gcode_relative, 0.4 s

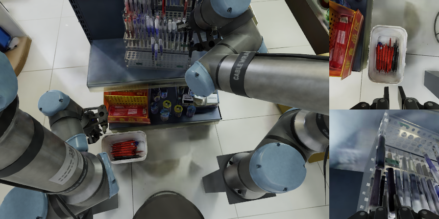R 520 -189 747, 61 8 -79, -14 99 -1, 13. L 261 221 488, 2 -9 -100, -100 -6 -2, 16. Camera -21 -15 1250, 41 -6 -91, -15 -99 0

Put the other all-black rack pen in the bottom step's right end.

T1 G91 G1 X0.7 Y0.1 Z26.9 A0.0 B0.0 C0.0 S0.0
T2 G91 G1 X0.0 Y0.0 Z0.0 A0.0 B0.0 C0.0 S16.5
